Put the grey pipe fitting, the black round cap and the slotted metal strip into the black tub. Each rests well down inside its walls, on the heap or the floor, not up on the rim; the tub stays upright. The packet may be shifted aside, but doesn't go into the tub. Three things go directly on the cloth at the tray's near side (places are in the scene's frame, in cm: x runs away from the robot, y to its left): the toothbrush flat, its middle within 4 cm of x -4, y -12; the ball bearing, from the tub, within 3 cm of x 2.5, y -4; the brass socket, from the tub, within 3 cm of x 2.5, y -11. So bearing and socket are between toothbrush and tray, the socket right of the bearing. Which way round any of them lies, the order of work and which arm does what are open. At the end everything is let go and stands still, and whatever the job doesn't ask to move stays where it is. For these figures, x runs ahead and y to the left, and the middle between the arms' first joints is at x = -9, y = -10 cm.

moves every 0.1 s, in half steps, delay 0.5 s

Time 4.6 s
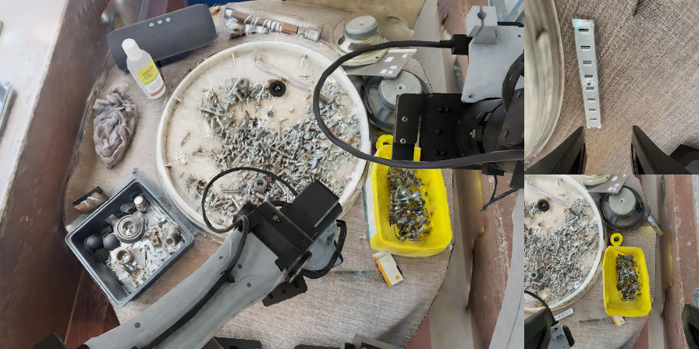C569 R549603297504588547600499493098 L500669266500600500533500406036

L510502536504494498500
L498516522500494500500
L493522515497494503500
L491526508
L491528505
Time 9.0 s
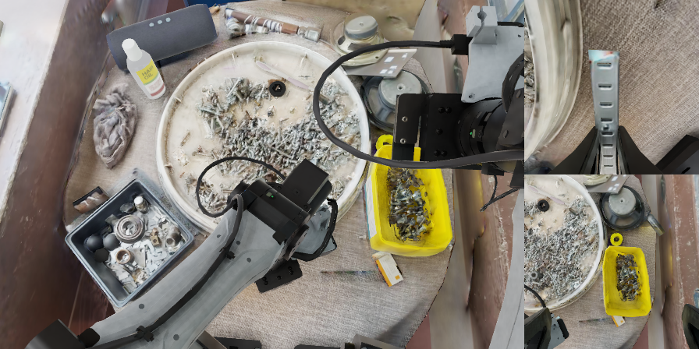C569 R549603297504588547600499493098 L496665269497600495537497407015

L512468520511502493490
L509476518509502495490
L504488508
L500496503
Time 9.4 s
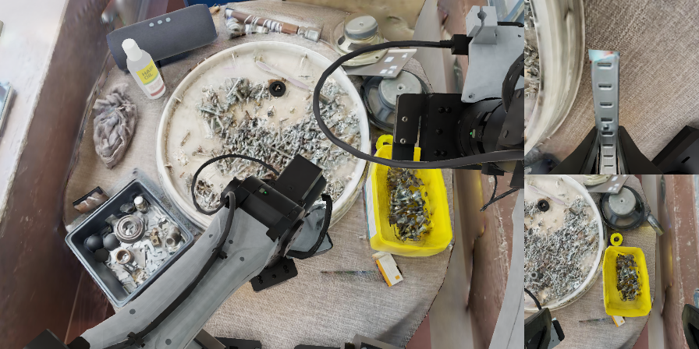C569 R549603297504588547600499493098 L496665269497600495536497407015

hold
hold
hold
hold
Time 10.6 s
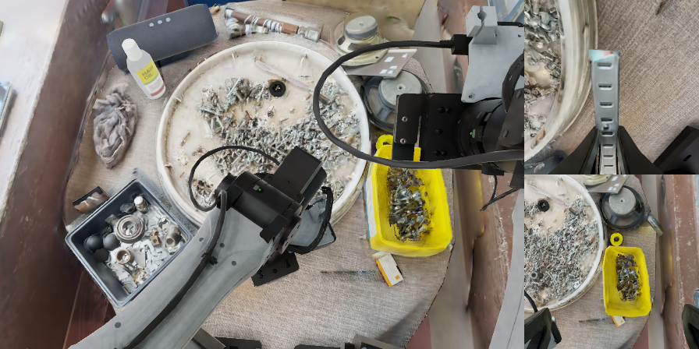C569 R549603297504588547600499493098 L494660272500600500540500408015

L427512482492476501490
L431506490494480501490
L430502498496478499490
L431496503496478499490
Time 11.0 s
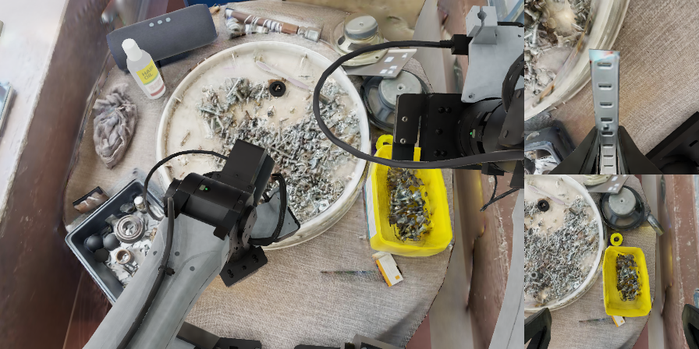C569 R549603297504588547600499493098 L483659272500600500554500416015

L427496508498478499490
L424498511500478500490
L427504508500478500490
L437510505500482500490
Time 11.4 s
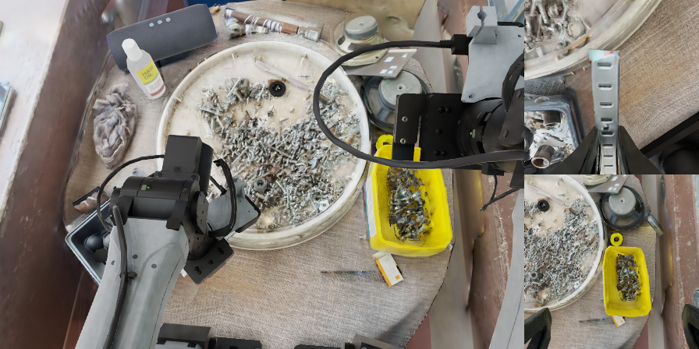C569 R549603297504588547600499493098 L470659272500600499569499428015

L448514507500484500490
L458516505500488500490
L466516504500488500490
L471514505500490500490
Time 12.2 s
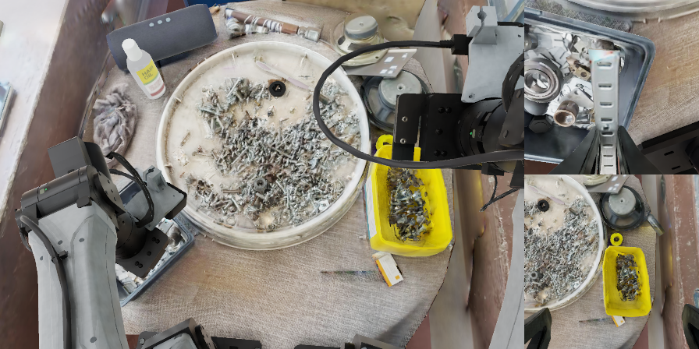C569 R549603297504588547600499493098 L449659273501600499587499450015

L496528499
L499532492495496496490
L504532485494496495490
L507528485492498494490
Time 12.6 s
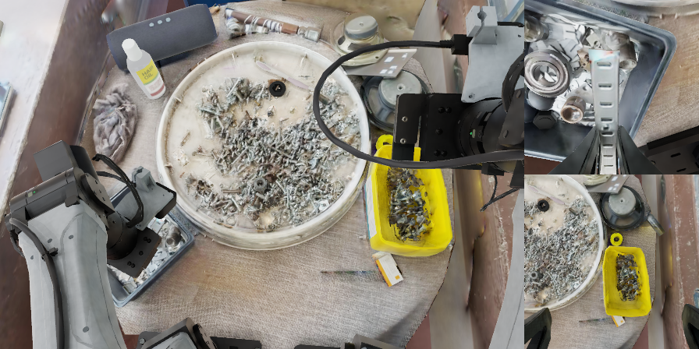C569 R549603297504588547600499493098 L447660273500600500588500452015

L508524486494500495490
L507524488494500495490
L507522488494500495490
L509522489494500495490
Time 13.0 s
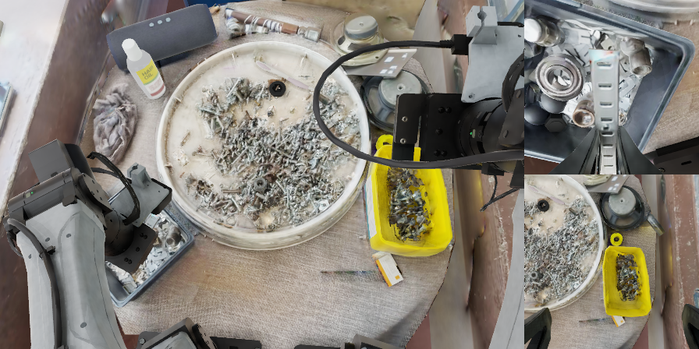C569 R549603297504588547600499493098 L445661274499600503588502453015

L508518491495500496490
L505510494
L504506498
hold
hold
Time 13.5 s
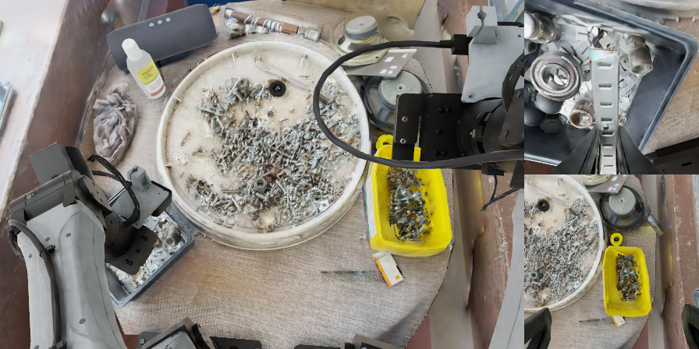C569 R549603297504588547600499493098 L446662273500600501588500453015

hold
hold
L499512502
L495524503
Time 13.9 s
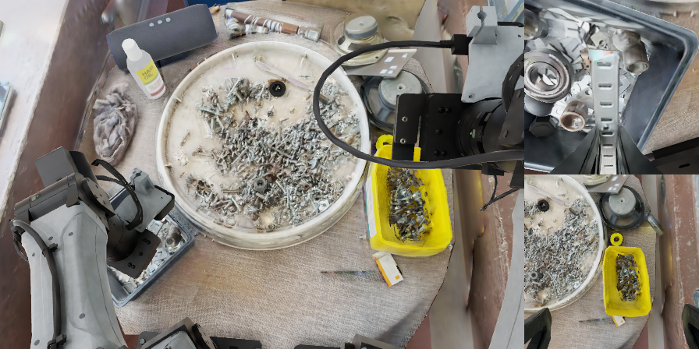C569 R549603297504588547600499493098 L446664273500600500588499453015

L496536499
L498538496
L501530496
L500524497
L498520499
L500518497
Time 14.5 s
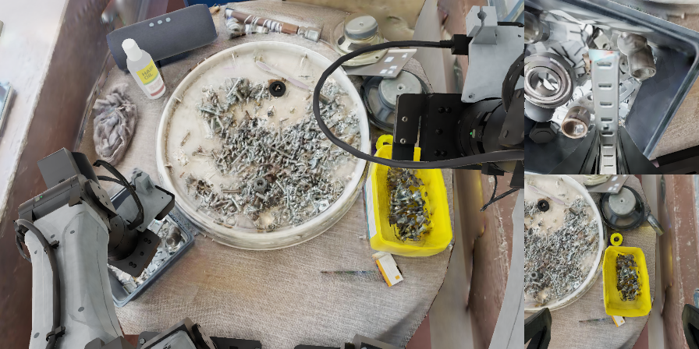C569 R549603297504588547600499493098 L445667274500600500588500453015

L500512497
L501512498
L500514500
L500512497
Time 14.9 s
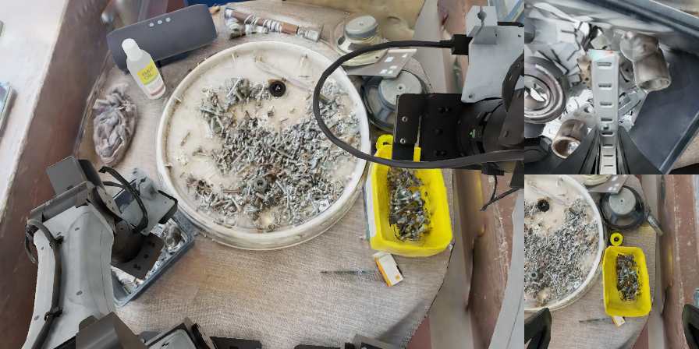C569 R549603297504588547600499493098 L445673273500600500588500453015

L500510497
L500510500
L500506500
hold
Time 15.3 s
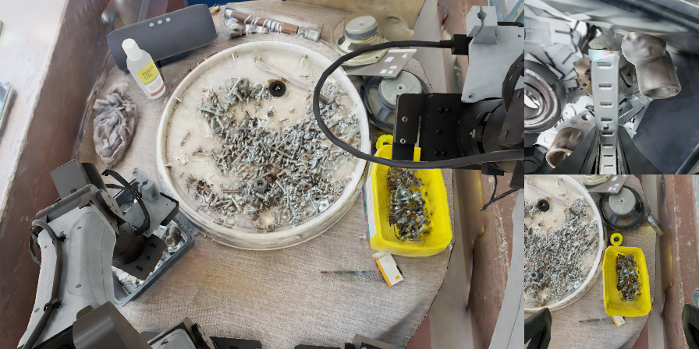C569 R549603297504588547600499493098 L445675273500600500588500453015

hold
hold
L500500500500500500514
L500500500500500500512
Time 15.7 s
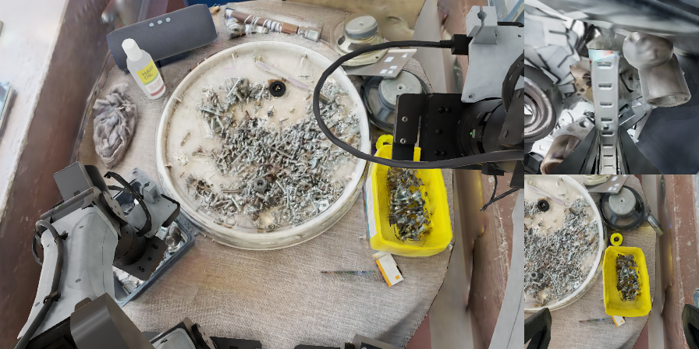C569 R549603297504588547600499493098 L445676273500600500588499453015

L500500500500500500508
hold
hold
hold
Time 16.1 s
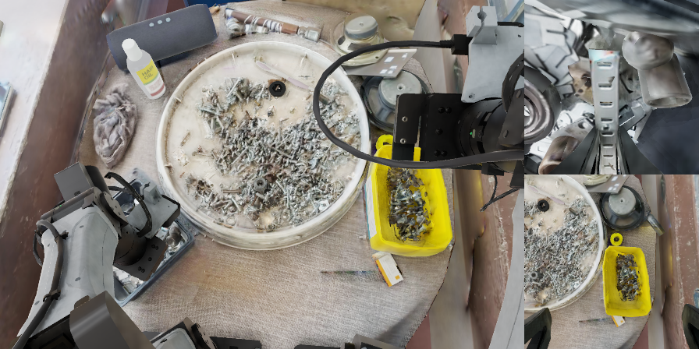C569 R549603297504588547600499493098 L445676273500600500588499453017

L492466509503500503500
L487432520509500505500
L477396535518494507512
L467376551528488507512
L461402561531480499524
L459434567533476494519
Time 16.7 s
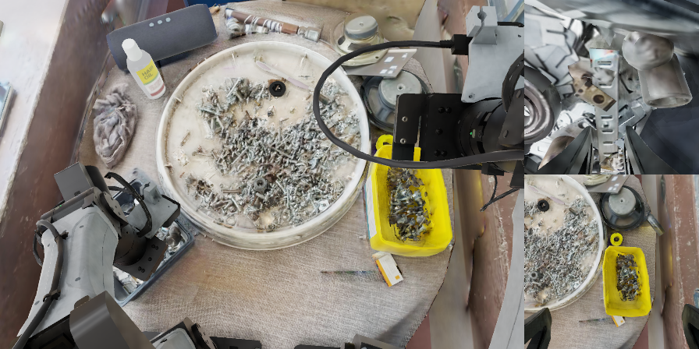C569 R549603297504588547600499493098 L446676273501600499588499453026

L470460553526480493509
L480484548523480488508
L480492548524480489508
L479496545523480488500
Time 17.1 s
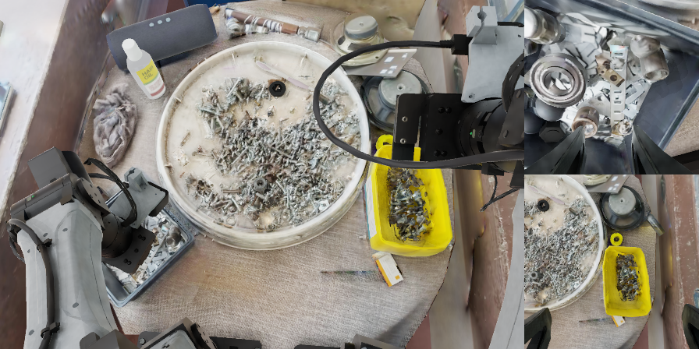C569 R549603297504588547600499493098 L441660278500600509591504459051

L489498532516486490500
L497504520511490493500
L500506513507494495500
L503510505504494495500
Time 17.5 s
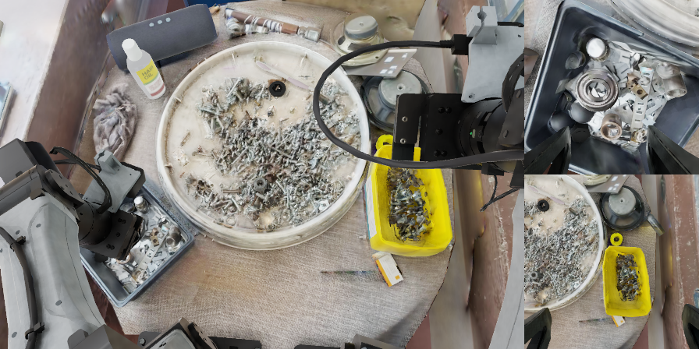C569 R549603297504588547600499493098 L438660283503598518594503467063

L504516501499494494500
L504518501501494496500
L504516501501494496500
L506510499501496496500
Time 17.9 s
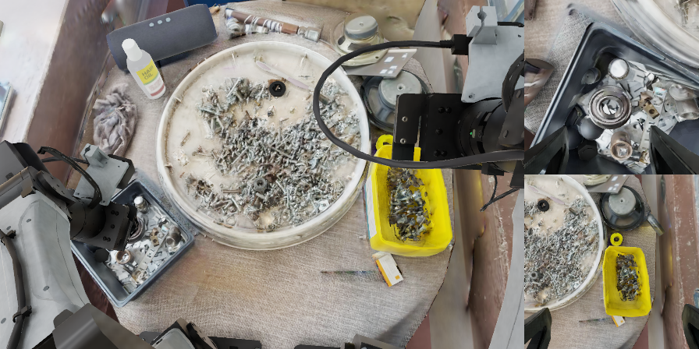C569 R549603297504588547600499493098 L436661287505597524596502472063

L503504500
hold
hold
hold
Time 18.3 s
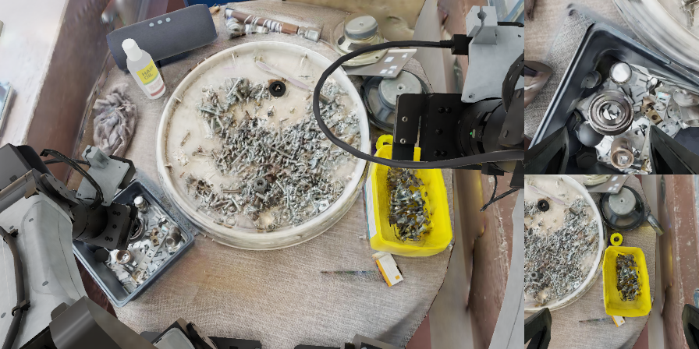C569 R549603297504588547600499493098 L436664287506597524596501473063

hold
L500514503
L500530503
L503538500
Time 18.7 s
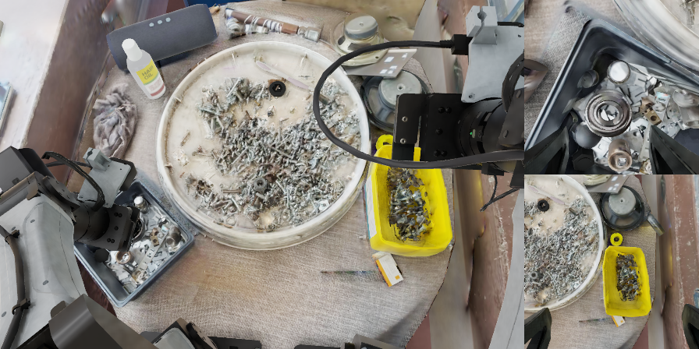C569 R549603297504588547600499493098 L437664287507597524596500473063

L504536495
L503526497
L501522498
L501520498
L501518498
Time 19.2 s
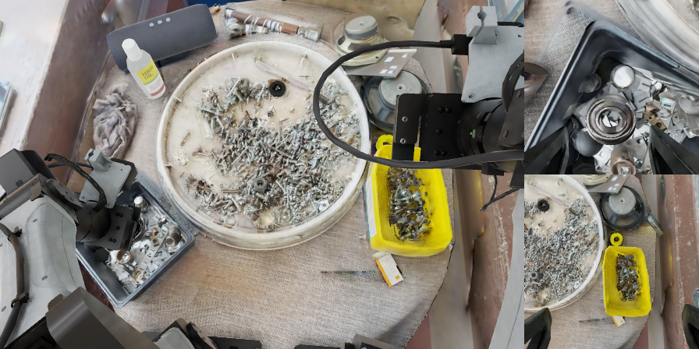C569 R549603297504588547600499493098 L436669287507597525597500474063

L501514498
L500514500
L501516498
L501514498
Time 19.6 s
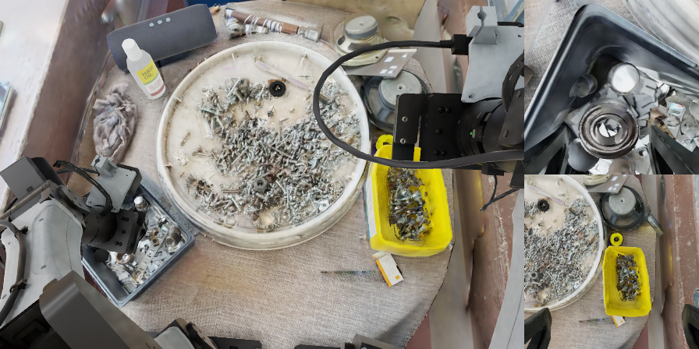C569 R549603297504588547600499493098 L437673287507597525597500474063

L501508498
hold
hold
hold
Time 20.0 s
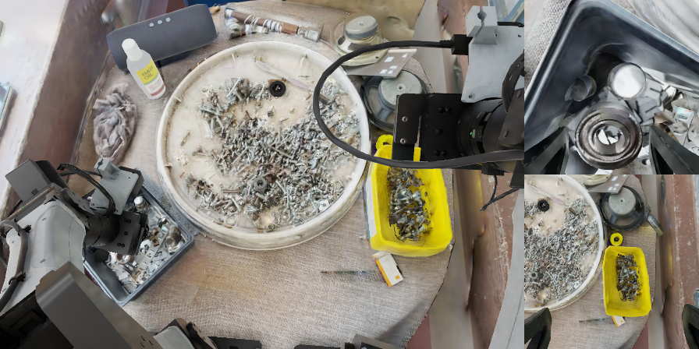C569 R549603297504588547600499493098 L436675287507597525597500474063

L500500500500500500476
L500500500500500500476
L500500500500500500489
L500500500500500500490
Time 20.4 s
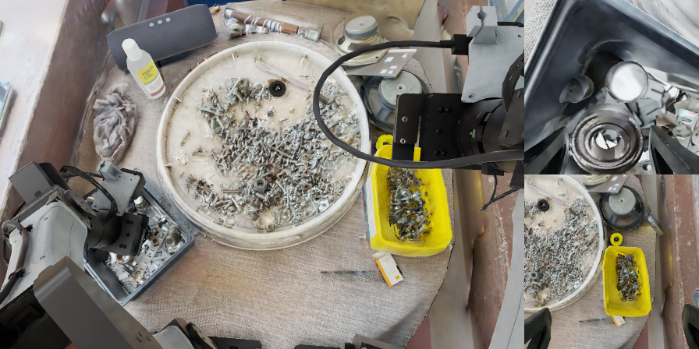C569 R549603297504588547600499493098 L437676287507597525597500474063

L500500500500500500490
L500500500500500500490
L492474509503500503490
L484446520508500506490
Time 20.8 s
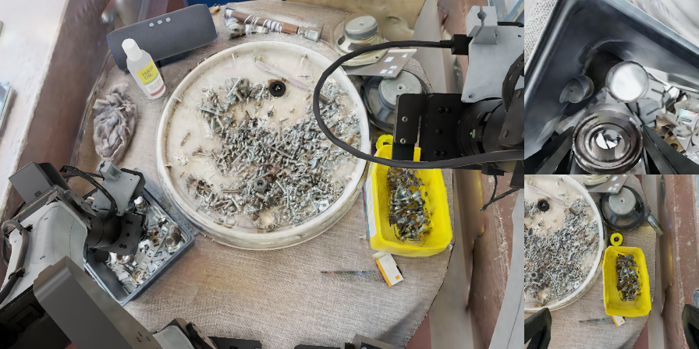C569 R549603297504588547600499493098 L437676286508597524597499474051

L484422520509500508490
L480402525512500510490
L489404520511500509490
L504416511508502506490
L510432503505500504490
L512440502505500504490
L502452510506500505490
L496462515507502508490
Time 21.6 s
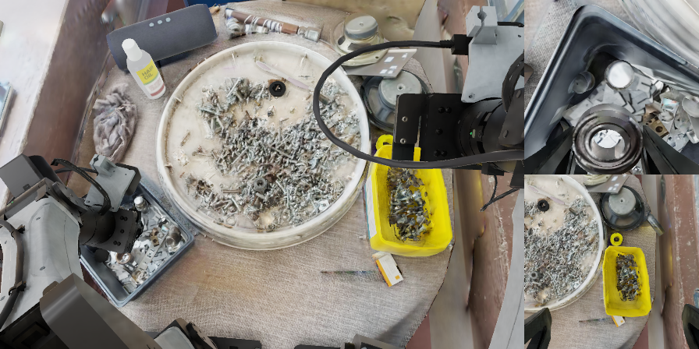C569 R549603297504588547600499493098 L437667287508597524597499474051

L493468518507502508490
L495470516507504508490
L495470516507504508490
L495470516507504508490
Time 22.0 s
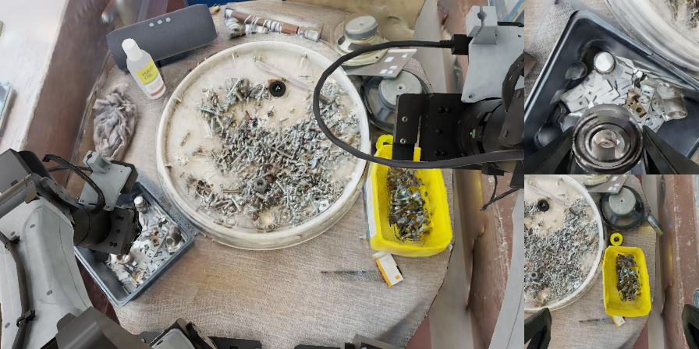C569 R549603297504588547600499493098 L439662284509597522597496476051

L494476513507504508490
L497486507503502505490
L499494502
hold
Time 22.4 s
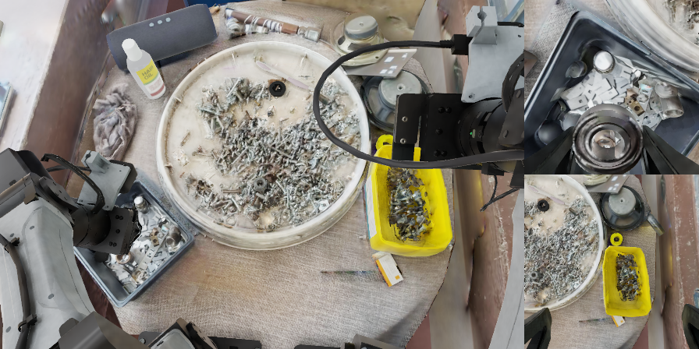C569 R549603297504588547600499493098 L439661284509597522597496476051

hold
hold
hold
hold
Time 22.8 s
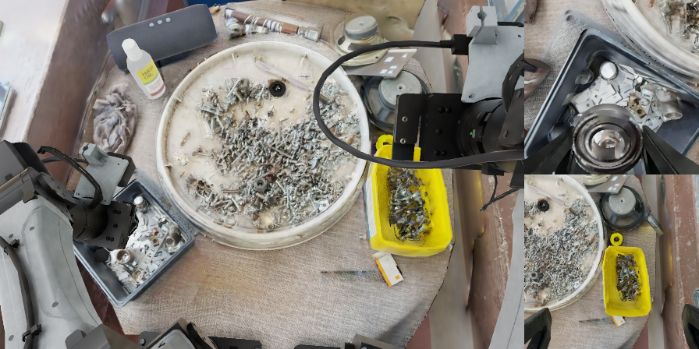C569 R549603297504588547600499493098 L439658286507597525597500475051

L516512487495494496490
L531524474492488494490
L549526462489476494490
L562532452488464493490
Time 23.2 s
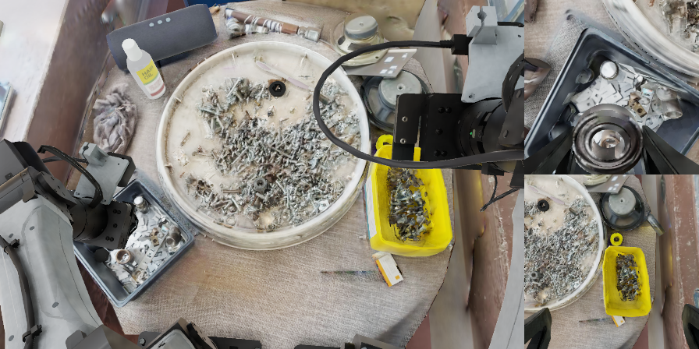C569 R549603297504588547600499493098 L439658286506597525597500475051

L566528453488452496490
L566528450487444497490
L564528449487438497490
L561530446487434497490
L557530448487432500490
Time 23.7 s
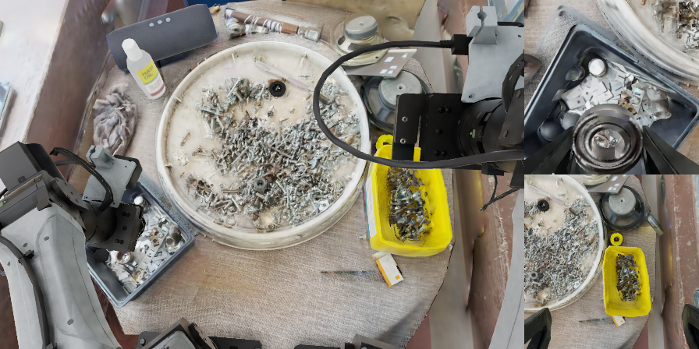C569 R549603297504588547600499493098 L446658282504597524599500484051

L553530447489430501490
L549530449489426504490
L543528450492424507490
L540534450492422509490
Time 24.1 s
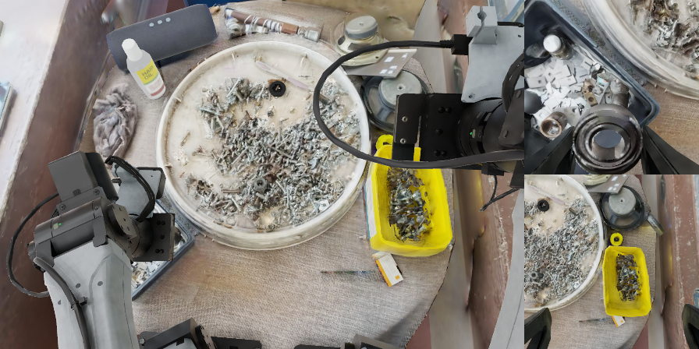C569 R549603297504588547600499493098 L457658278499597523600500503051

L539538449494420513490
L538548453499422514490
L537554460504422514490
L513548472503436513490
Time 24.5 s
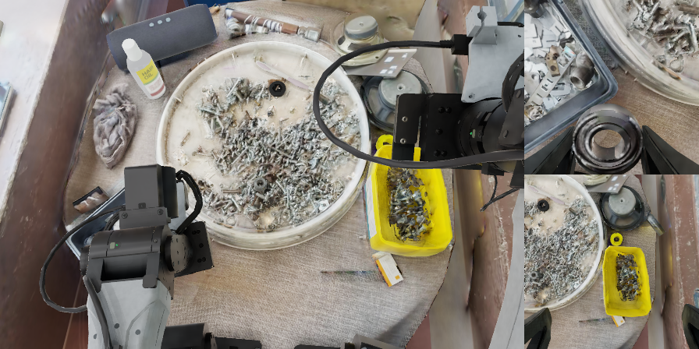C569 R549603297504588547600499493098 L469659272494598520596500527051

L502550478506448512490
L498552480506462512490
L500556477503470513490
L492546481500476513490
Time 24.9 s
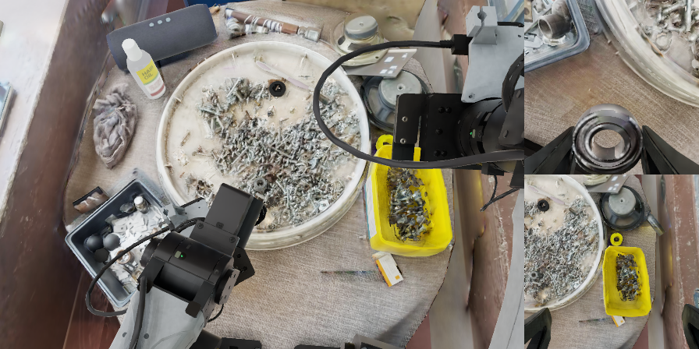C569 R549603297504588547600499493098 L481664265486598515585504553051

L488542486501482511490
L488538490502488510490
L488536493502492510490
L483534492501494511490
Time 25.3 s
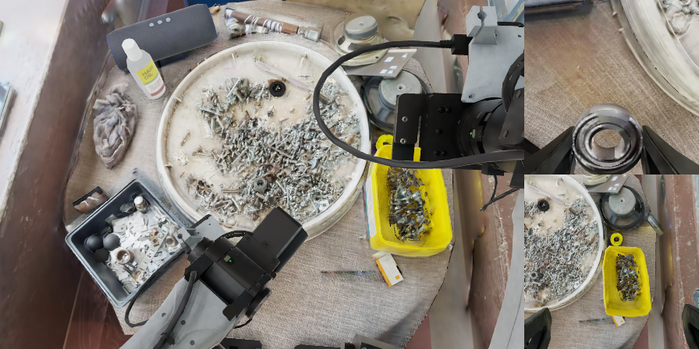C569 R549603297504588547600499493098 L486670263483597515575503566051

L482532491500496510490
L482530493500498510490
L483530496501498508490
L483530496501498508490
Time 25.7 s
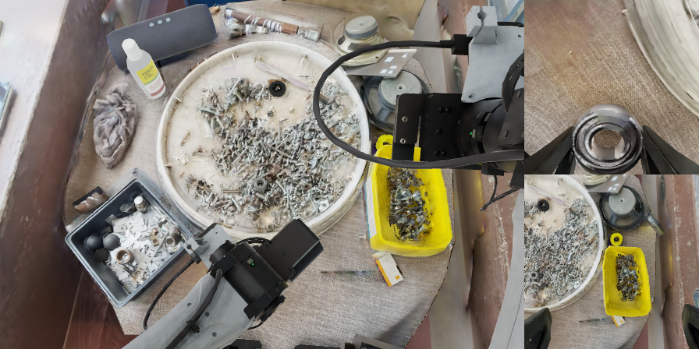C569 R549603297504588547600499493098 L488673263482597516572502570051

L478526492498498512490
L476522491497500513490
L475520490498500512490
L476520491498500512490
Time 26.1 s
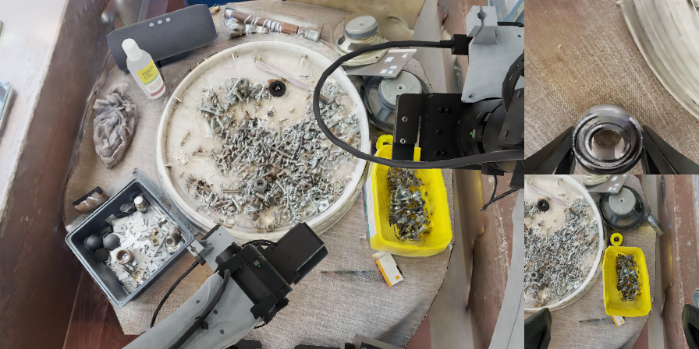C569 R549603297504588547600499493098 L490675264484597517571499571051

L476520491498500512490
L476518491498500512490
L479514494500500510490
L487508497
